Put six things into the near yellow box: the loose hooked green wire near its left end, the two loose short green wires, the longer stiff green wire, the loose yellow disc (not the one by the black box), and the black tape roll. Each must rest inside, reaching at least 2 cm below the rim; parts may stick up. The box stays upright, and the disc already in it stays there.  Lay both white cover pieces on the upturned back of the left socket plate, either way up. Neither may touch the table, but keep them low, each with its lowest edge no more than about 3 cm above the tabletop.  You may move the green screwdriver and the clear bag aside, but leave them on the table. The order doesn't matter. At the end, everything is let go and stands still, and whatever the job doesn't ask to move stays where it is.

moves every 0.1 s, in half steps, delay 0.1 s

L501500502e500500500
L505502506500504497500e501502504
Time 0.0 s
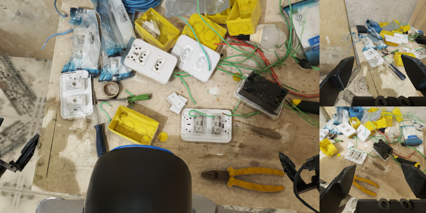C573 R569672283474557578595501531083e565666215 L431678295543525586590491457082e442685230

L513502512503506495500e501504510
L522504520504510492500e501508517
L530504527505514490500e502510521
L540504535507520486500e503510529
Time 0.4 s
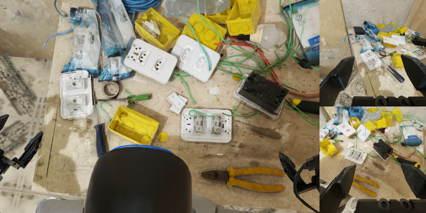C573 R569672283474557578595501531083e565666215 L434678298550521584587488452082e442686232

L549506540507522486500e504512533
L560504543507526484500e505512537
L570502546507530484500e506512542
L580500548509534482500e507512549
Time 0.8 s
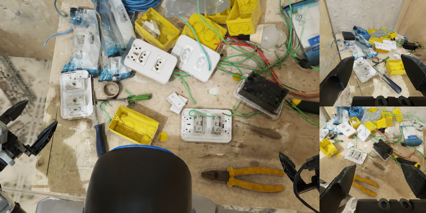C573 R569672283474557578595501531083e565666215 L443678305561512578579483441082e443688238

L591498549510538484500e511510553
L603494547508542485500e512508558
L613490543508546488500e513506562
L622486536509550489500e516502565
